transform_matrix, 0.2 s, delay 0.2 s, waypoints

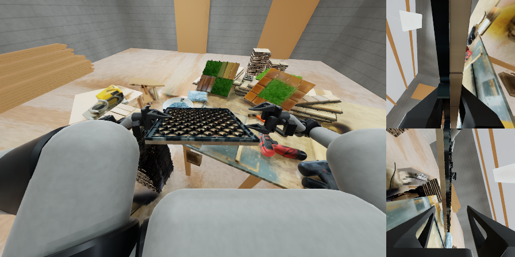R 410 -164 244, 0 100 0, 34 0 94, 68. L 409 157 234, -1 -100 -1, -36 1 -93, 23. Base. Camera 68 62 543, 69 0 -72, 0 -100 0
right matrix: -0.939 0.343 -0.001 0.410 0.000 0.002 1.000 -0.164 0.343 0.939 -0.002 0.244; gripper: 0.068
left matrix: -0.934 -0.357 -0.011 0.409 0.007 0.012 -1.000 0.157 0.357 -0.934 -0.009 0.234; gripper: 0.023
base: 0.000 0.000 0.000

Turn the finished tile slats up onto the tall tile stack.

right matrix: -0.939 0.343 -0.001 0.409 0.000 0.002 1.000 -0.162 0.343 0.939 -0.002 0.245; gripper: 0.066
left matrix: -0.934 -0.357 -0.011 0.410 0.007 0.012 -1.000 0.157 0.357 -0.934 -0.009 0.237; gripper: 0.000
